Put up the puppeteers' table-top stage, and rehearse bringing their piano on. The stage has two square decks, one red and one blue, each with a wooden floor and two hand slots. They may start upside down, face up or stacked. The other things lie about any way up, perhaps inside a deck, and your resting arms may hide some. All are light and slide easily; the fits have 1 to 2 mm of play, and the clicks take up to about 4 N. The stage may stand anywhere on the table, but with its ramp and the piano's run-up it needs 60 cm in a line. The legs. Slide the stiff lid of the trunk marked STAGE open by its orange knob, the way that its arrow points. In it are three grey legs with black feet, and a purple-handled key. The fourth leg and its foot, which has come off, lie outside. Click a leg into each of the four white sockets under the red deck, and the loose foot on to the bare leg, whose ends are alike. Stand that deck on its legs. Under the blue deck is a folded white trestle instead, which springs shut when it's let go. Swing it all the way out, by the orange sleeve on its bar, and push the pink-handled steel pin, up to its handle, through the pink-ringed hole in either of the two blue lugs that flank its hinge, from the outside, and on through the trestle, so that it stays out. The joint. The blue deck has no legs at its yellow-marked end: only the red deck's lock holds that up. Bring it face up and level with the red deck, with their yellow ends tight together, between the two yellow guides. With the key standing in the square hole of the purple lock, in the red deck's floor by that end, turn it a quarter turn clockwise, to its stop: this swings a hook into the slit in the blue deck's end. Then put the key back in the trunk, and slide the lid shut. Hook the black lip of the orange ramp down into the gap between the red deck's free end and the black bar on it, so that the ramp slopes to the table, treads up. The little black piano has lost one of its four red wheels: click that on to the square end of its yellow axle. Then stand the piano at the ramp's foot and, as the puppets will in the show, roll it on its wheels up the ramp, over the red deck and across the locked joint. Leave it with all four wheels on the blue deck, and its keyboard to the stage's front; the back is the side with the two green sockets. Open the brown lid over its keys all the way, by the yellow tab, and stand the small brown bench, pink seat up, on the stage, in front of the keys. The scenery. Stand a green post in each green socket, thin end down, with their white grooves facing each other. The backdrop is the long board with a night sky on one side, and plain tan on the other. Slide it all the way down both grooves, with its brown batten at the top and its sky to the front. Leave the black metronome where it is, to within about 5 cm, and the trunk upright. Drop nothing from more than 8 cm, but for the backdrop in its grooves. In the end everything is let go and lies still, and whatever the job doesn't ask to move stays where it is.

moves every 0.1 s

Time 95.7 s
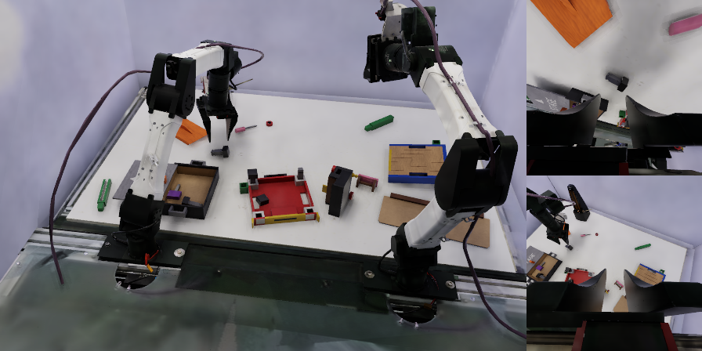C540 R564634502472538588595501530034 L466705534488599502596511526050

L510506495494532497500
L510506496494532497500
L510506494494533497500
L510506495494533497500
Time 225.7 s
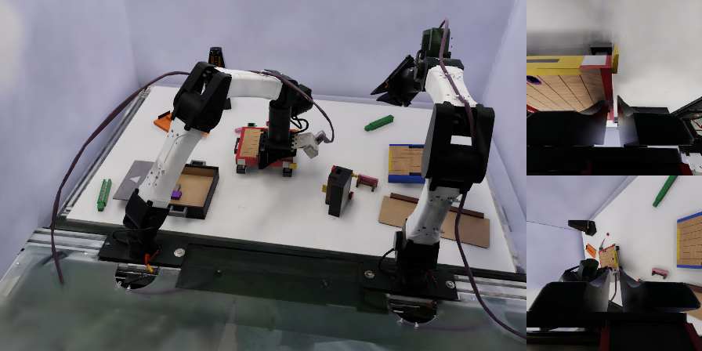C540 R572656512469552579565573478018 L500711508497600500491499400015

R499502500491509501500 L503480503503500497500
R502506499486515502500 L502470503503500498500
R505507499483519503500 L501461502503500498500
R512514499481523503500 L500466502503500498500
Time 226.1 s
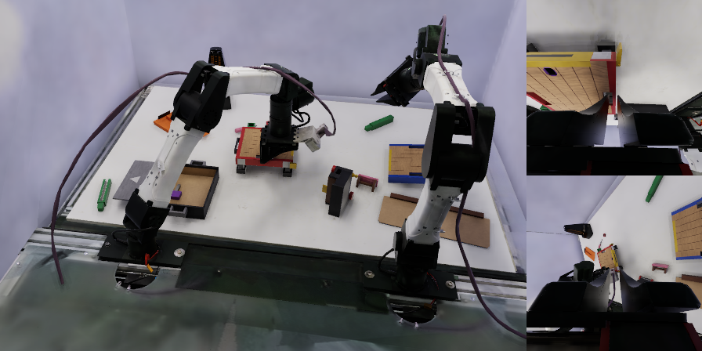C540 R573656511476559577561571465018 L502705509498600501491501400015

R518524497479525503500 L497476499
R524534494478525502500 L496485498
R527539492478525502500 L497486499
R522530494483519501500 L498486501
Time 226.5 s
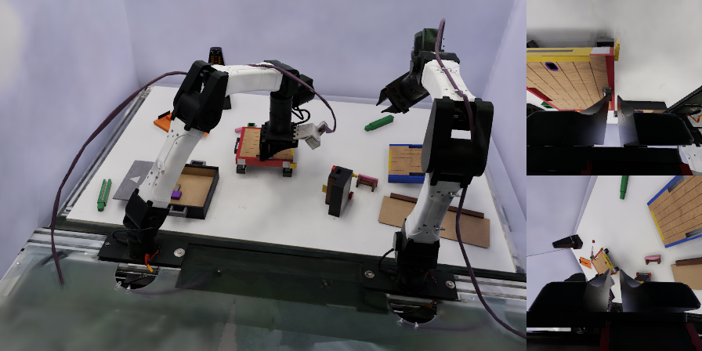C540 R577664509489572569551564442018 L501704509497600500491500400015

R524533492484518501500 L499486501503500498500
R527539490484518501500 L499487501503500498500
R527542489484518501500 L499490501
R528548488482518501500 L499495501
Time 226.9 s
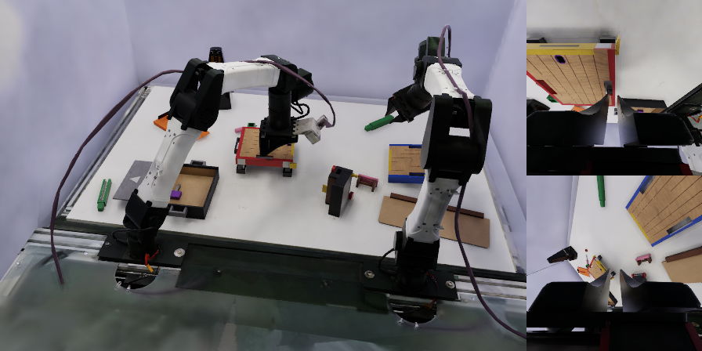C540 R584672507497578562541558429018 L501700509500600503491503400015

R528549488482518501500 L498502501
R528547487483517501500 L498505500
R529548486482518501500 L498505500
R529547486483518501500 L499505500
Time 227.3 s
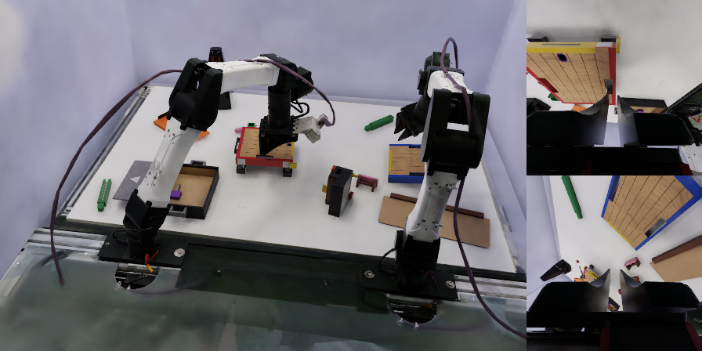C540 R591684504503586551529548417018 L501699509500600503491503400015

R527544487484517501500 L499505500
R527544486483518501500 L499505500
R525540488484518500500 L499505499
R523537489484517500500 L499505499
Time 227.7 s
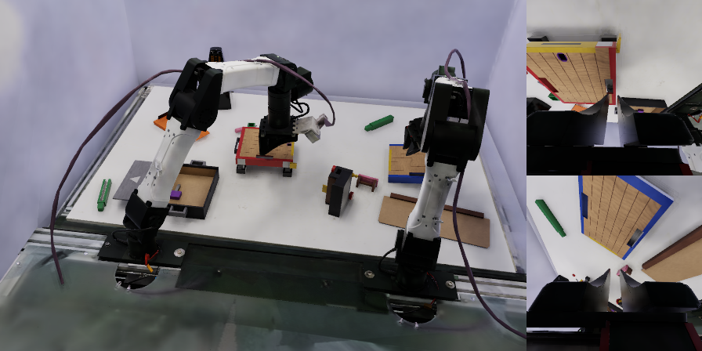C540 R598694502508592539516537409018 L501699509500600503491503400015

R516527490487513499500 L499505499
R514523489487512499500 L499504500
R513520488487512499500 L500503500
R513520488486513500500 L500503500
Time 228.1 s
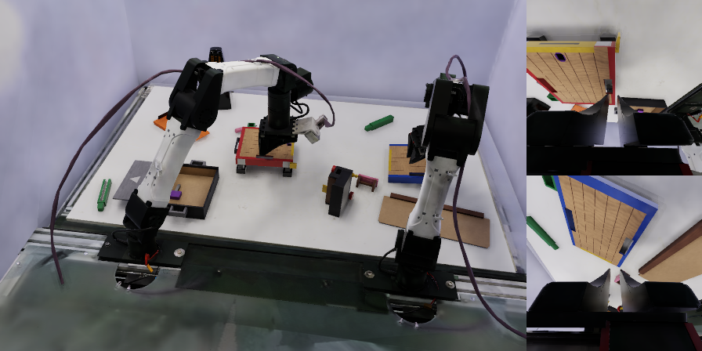C540 R601700500510595531508530405018 L501700509500600503491503400015

R513519488487513500500 L500503500
R511513491489511499500 L500503500
R511508493489512498500 L500503500
R511507494487513498500
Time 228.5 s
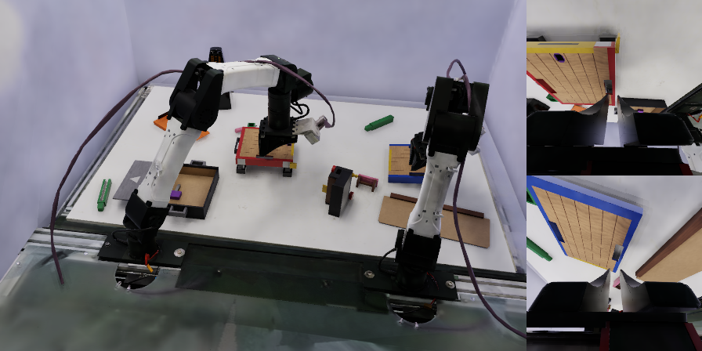C540 R603704499511597523499523403018 L501700509499600503491503400015

R511508493485515499500
R510509491485514499500
R506508488482516500500
R504506487480519500500
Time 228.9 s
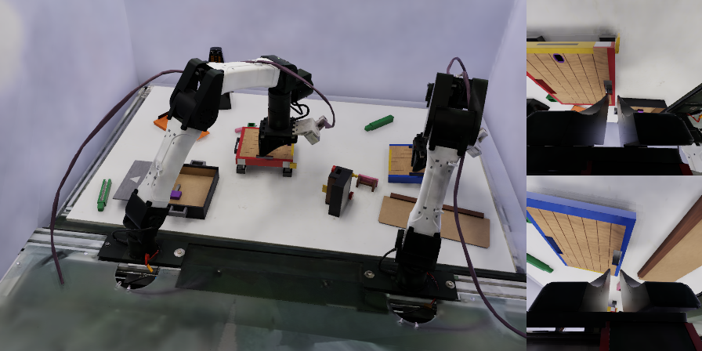C540 R604706499511598515490516402018 L501700509499600503491502400015

R504504489482516499500
R502503487486511498500
R501502484489507498500
R501501486491504498500
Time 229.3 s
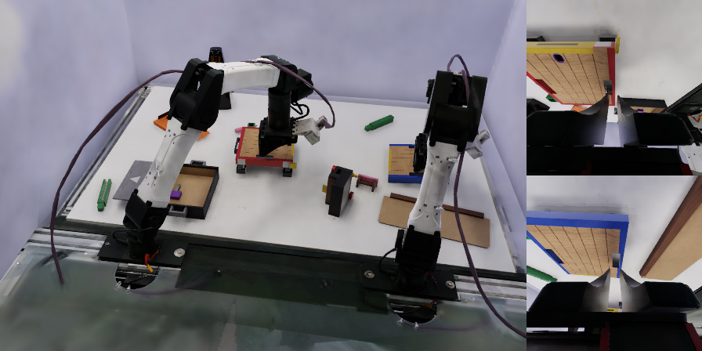C540 R605706500511599505479508403018 L501700509499600503491502400015

R501501489492503498500
R501501490492503497500
R501501491493502498500
R500502494495501498500
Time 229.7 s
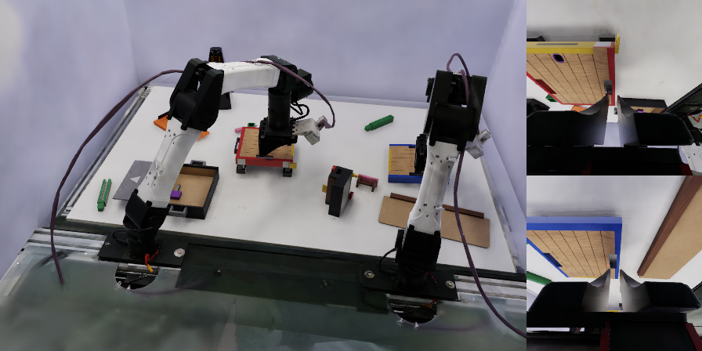C540 R606706498513599501477504403018 L501700509499600502491502400015

R499502495496500499500
R499501497
hold
hold
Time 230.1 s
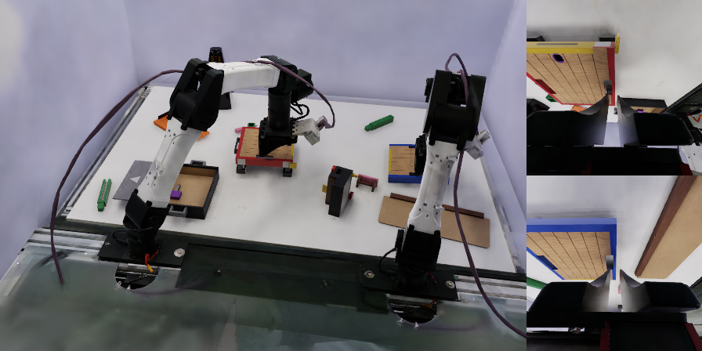C540 R606707496514599497476501403018 L501700509499600502491502400015

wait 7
R500504501
R501508501
R502512501
R503515500
R503514498
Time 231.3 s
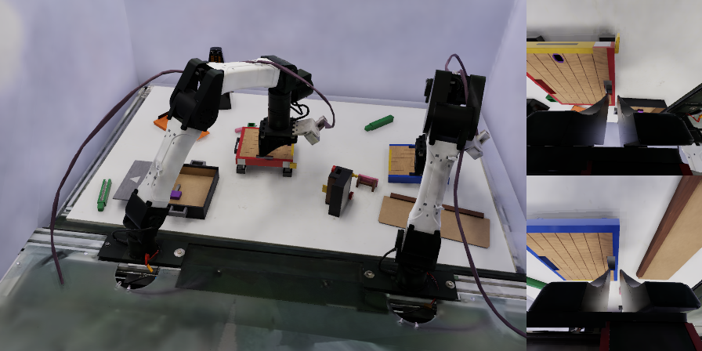C540 R606708498514599498476502403018 L501700509499600502491502400015

R502516496
R501517494
R501517494
R501517494
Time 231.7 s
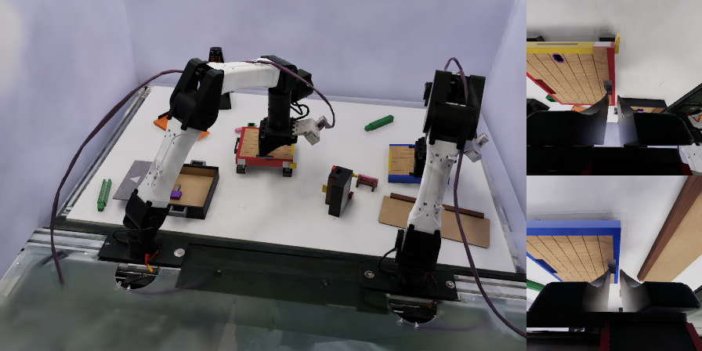C540 R606710498514599498476502403018 L501700509499600502491502400015

R502517494
R502517494
R502515493
R502512494
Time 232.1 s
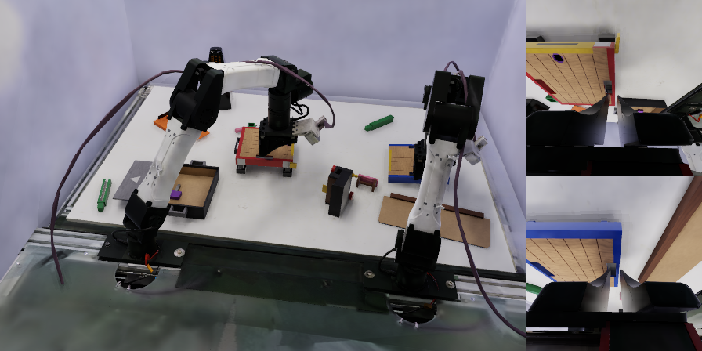C540 R606712498514599498477502403018 L501700509499600502491502400015

R502510494
R502509493
R502509493
R502509493
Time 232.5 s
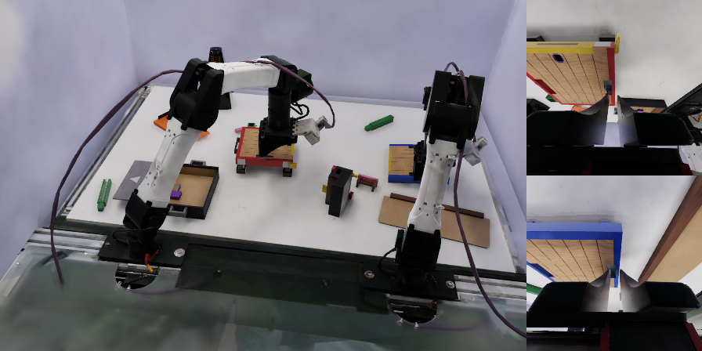C540 R606713497514599498477502403018 L501700509499600502491502400015

R502508494
R501505497
R500502499
hold
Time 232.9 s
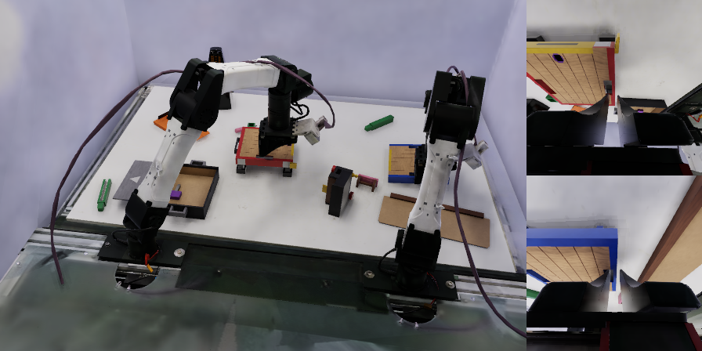C540 R607715496514599497477501403018 L501700509499600502491502400015

hold
hold
R499499499500500501482
R499499500500501501482
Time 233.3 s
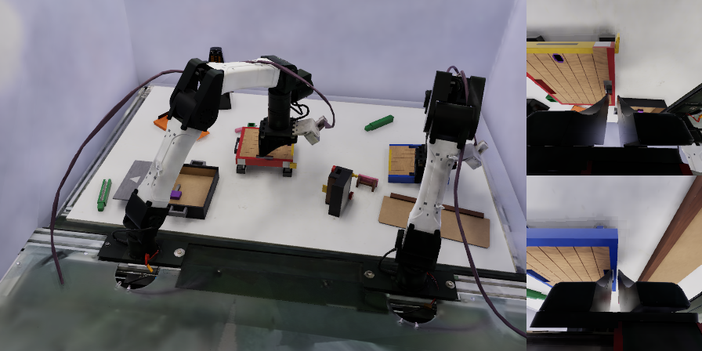C540 R607715496514599497477501403010 L501700509499600502491502400015

R499500500500501501490
R499499500500501501495
R499499501500501500495
R499499501500501500495
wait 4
R499489500 L496498498497494499500
R499479500 L492496495495489498500
R499469501503494499495 L488493492493482496500
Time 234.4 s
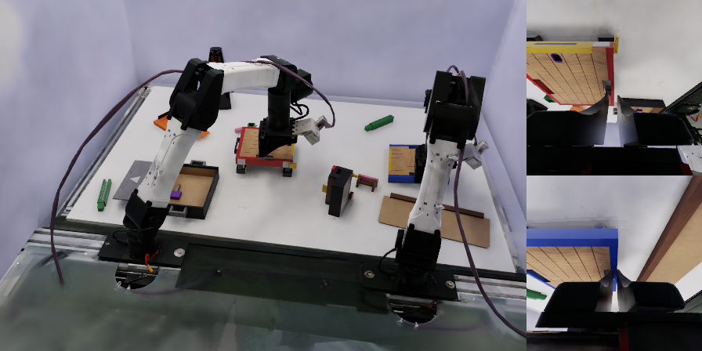C540 R607714495513599496476499403006 L500701508500600501493501400015

R498462503506487497495 L485489490491476495500
R499451507511480494495 L483485488490472495500
R500438510515475492495 L485479487491470494500
R501429512517474491495 L488476485491471493500
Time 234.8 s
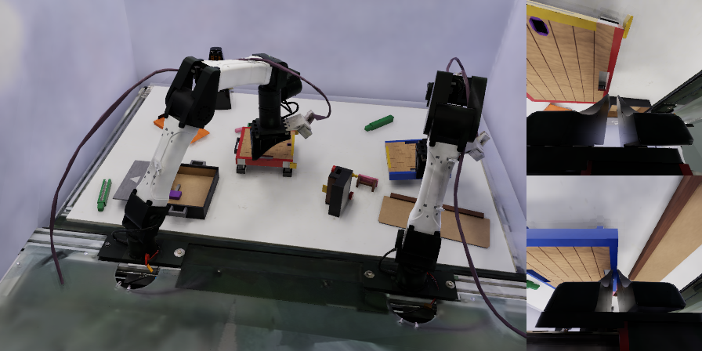C540 R606708494514599498487500401006 L496701507501600492513492401015

R500427512516473490495 L490473484492473493500
R499436511514477491495 L493474486494477493500
R498439509513478491495 L494475487494478494500
R496439507512479491495 L494477487493479495500
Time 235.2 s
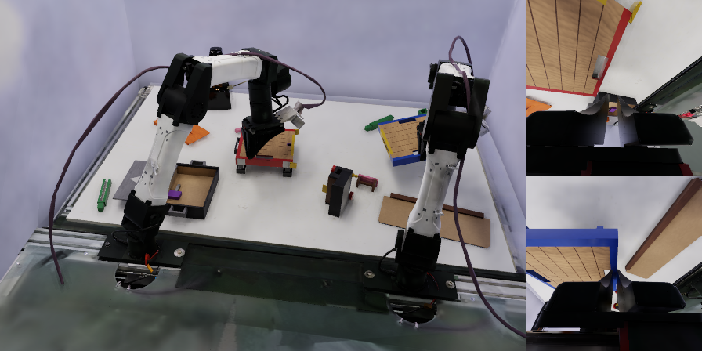C540 R606694495518598510507509401006 L492698504507599486533484407015

R496437507512479491495 L495477488493479495500
R494432508514479491495 L496480490495484495500
R493430506515479490495 L498481492498489496500
R492432505515480491495 L501483494500493496500
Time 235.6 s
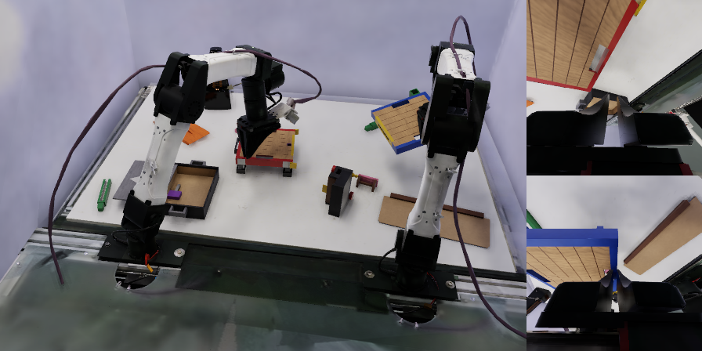C540 R604679495520596520527514405006 L491696502510598481546478414015

R490432504515479491495 L501484496501495497500
R488432504515479491495 L501485497501496497500
R487435504515480491495 L501485497501497497500
R483435503515479491495 L501487497501497497500
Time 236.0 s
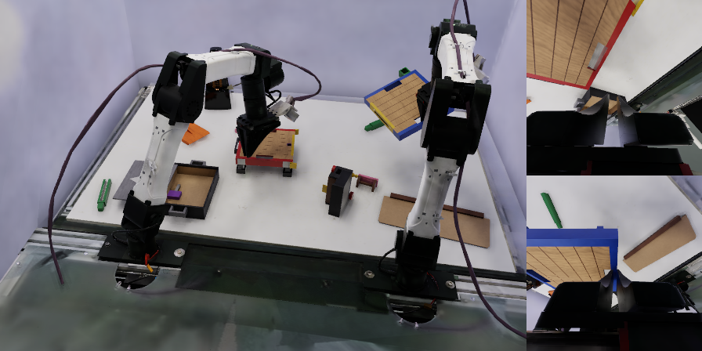C540 R602665496522593530543518412006 L491694501512597481548478415015

R481434502516479491495 L501490499501498498500
R482438501516481491495 L501496500
R480437500517480491495
R478437499518479490495 L500503502
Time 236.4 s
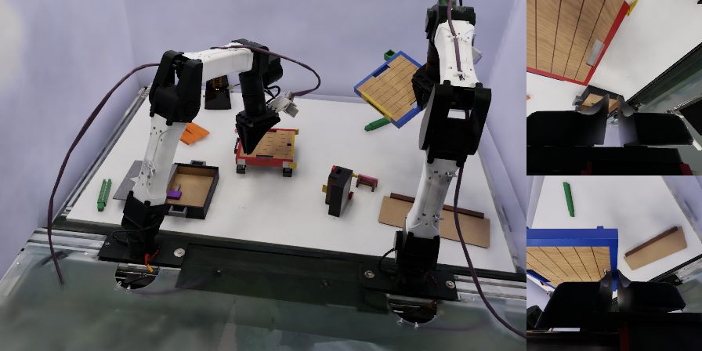C540 R598655496521590538557520420006 L491691500514597482549477416015

R480443500517481491495 L500503502
R477442500519481491495 L500502502
R475442499519480490495 L500502502
R479448500518483491495 L501502501
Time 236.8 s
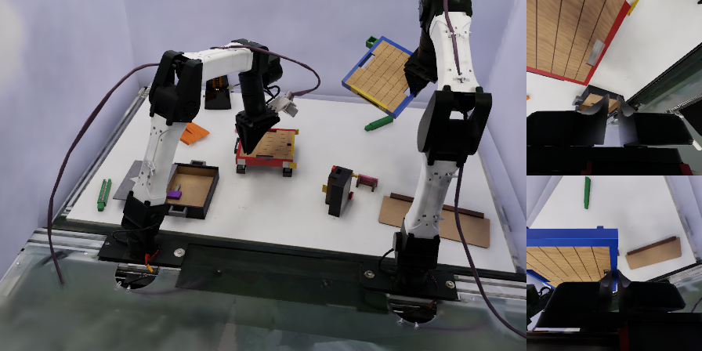C540 R590644495518585549574521436006 L491691500514597482549477416015

R476447500520482490495 L501502501
R474447499522482489495 L501502501
R481453500520486491495 L501502502
R476451500522484491495 L501502501
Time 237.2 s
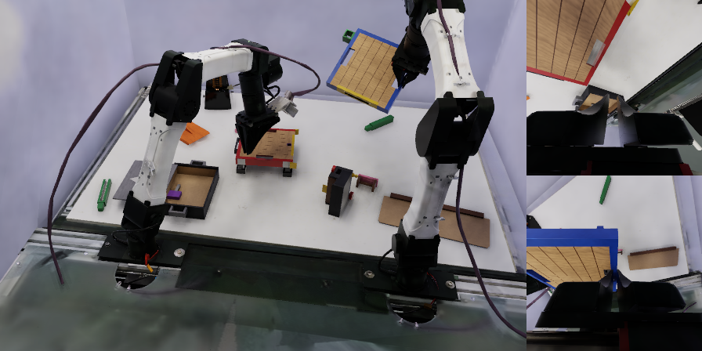C540 R581637494513581557585520452006 L491691500514597482549477416015

R475450501524484490495 L501502501
R468452502527482488495 L501502501
R460451503529479488495 L501502501
R461457505531480489495 L501502501
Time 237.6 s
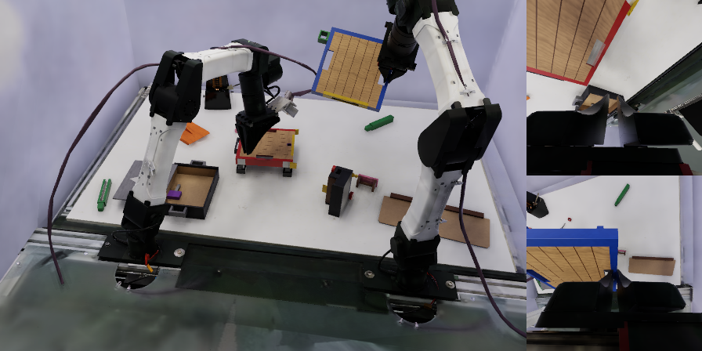C540 R572633491509575565594515470006 L491692500514597482549477416015

R463461508531482490495 L501502501
R463469512532484490495
R462470514533484491495
R461472514535485493495
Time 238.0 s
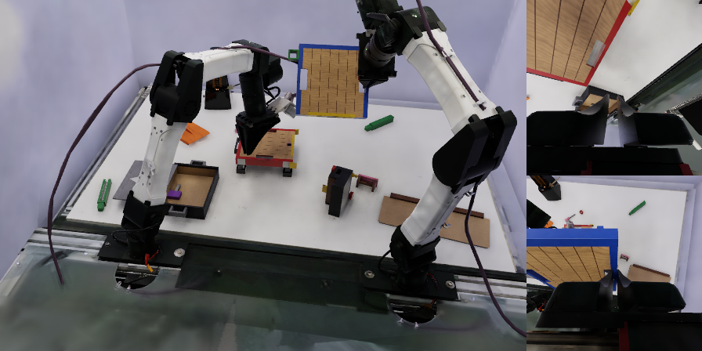C540 R557635488500564576600503498006 L491692500514597482549477416015

R462472514536486495495
R462475514537487496495
R463476514538487498495
R465480515538488499495
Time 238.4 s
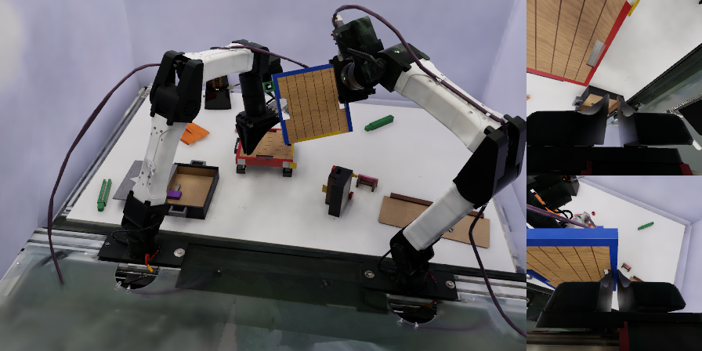C540 R547642487491554584598490517006 L491692500514597482549477416015

R467481514538489501495
R476470515534493505495
R478470514534493507495 L497496497497493499500
R478471513535493508495 L494492494494487498500
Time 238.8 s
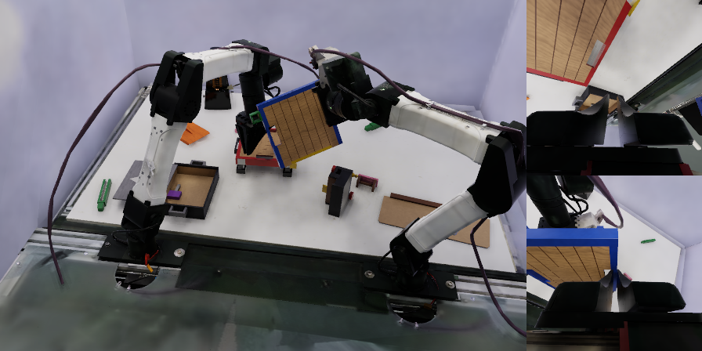C540 R539653488482539590592475530006 L491692500514597481550477417015

R481472510532494509495 L494491493494486498500
R481478507532493508495 L493488491492482497500
R482477508533493509495 L493484487490481497500
R485474507532494511495 L494484485491482497500
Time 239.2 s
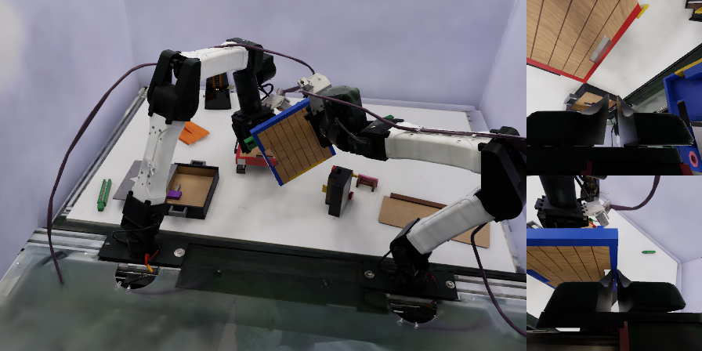C540 R535665488474528592586463535006 L489691501518596478562471427015

R486477506533493510495 L493480483490481497500
R486475507535492511495 L493477481489479497500
R486470506533493513495 L493478482490482497500
R487470505534491511495 L493477481489480497500
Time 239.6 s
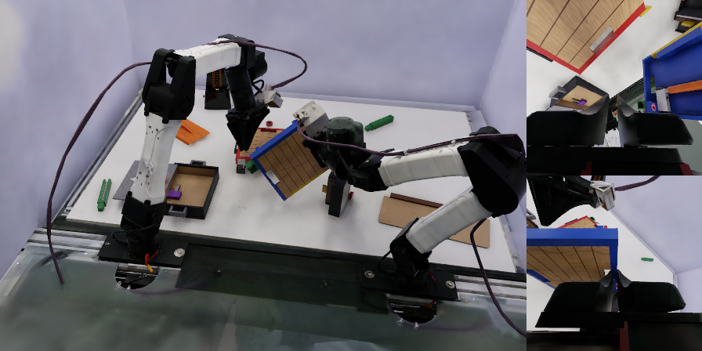C540 R533675489469516594581453535006 L488688499524594475573465441015

R488464504537490511495 L493476480488478496500
R490454503534492514495 L493474479486475496500
R492446502529494516495 L493472479485474496500
R496441501524496517495 L495470480484473496500
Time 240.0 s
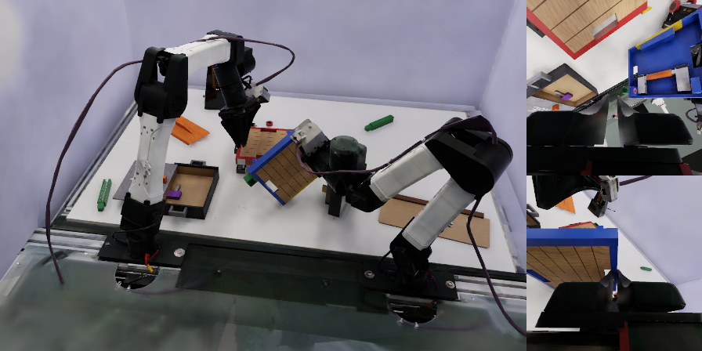C540 R531679490462504592577446534006 L486683497532590471583458462015

R499443500520498516495 L496471479483473496500
R500449500517499515495 L497471480483473496500
R500454499515499514495 L497470480482474496500
R501457499514499513495 L497469482482474496500
